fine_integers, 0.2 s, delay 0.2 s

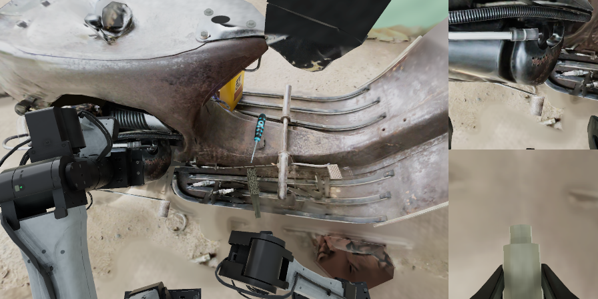R 153 -91 81, 53 -21 -82, -8 -98 19, 26. L 275 278 571, 50 2 -86, 3 -100 0, 98. Camera 37 52 1068, 48 -1 -88, -4 -100 -1
15268,-9106,8125,28107,-333,8288,2604,27460,27789,57088,-30239,-460,-8171,9820

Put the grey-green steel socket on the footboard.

14592,-8245,19531,28720,2166,8947,0,27469,27795,57115,-30232,-461,-8190,9820
